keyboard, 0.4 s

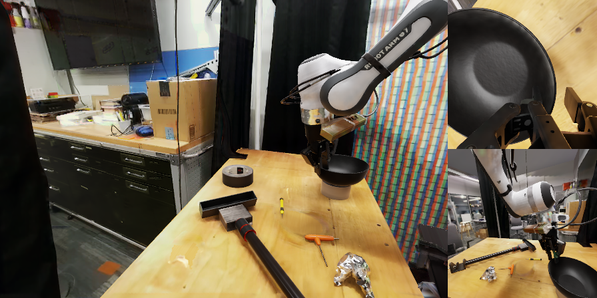R 306 309 682, 20 97 10, -88 22 -41, 33. Camera 420, -1 32 95, 100 4 0

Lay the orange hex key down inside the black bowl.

> a7 r29 s5 q4 j1 x1
